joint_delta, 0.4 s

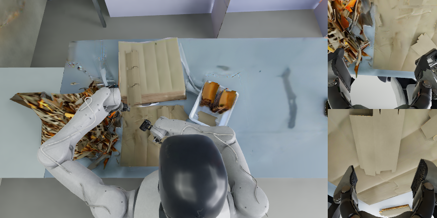R joints -15 -92 -11 -69 -14 20 70, 353 89 55, 4 6 -100, 83 -55 0, 90. L joints -10 -33 9 -92 -10 40 -72, 456 314 237, 9 2 -100, 12 -99 -1, 100. Camera 72 52 1338, 34 1 -94, 0 -100 -1

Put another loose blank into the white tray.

R478463490549498497486501
